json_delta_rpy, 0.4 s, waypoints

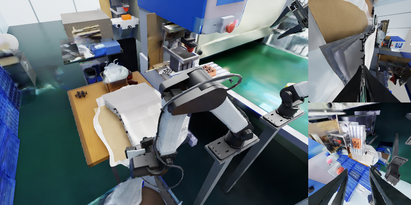R 169 -116 488, 53 31 -79, -83 1 -56, 49. L 211 438 94, 92 -10 -38, 38 -3 92, 6. Camera -176 594 690, 66 -34 -67, -46 -89 0

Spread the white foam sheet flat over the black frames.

{"right": {"position": {"x": -0.8, "y": 0.1, "z": -0.6}, "rotation": {"roll": 0.1, "pitch": 0.0, "yaw": -0.3}}, "left": {"position": {"x": -1.9, "y": -3.2, "z": 3.9}, "rotation": {"roll": -1.5, "pitch": -2.0, "yaw": -0.5}, "grip": 0.00}}
